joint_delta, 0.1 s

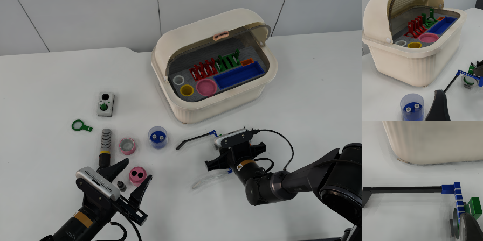R joints 46 110 -29 44 -44 -16, 322 -117 74, 77 17 -61, 23 -97 1, 19. L joints -41 56 -6 2 -31 1, 212 120 241, 72 -64 -26, -67 -74 -1, 57. Camera 9 43 896, 43 -5 -90, -11 -99 0

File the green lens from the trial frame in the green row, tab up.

R487519478477494510501 L500500500500500500501
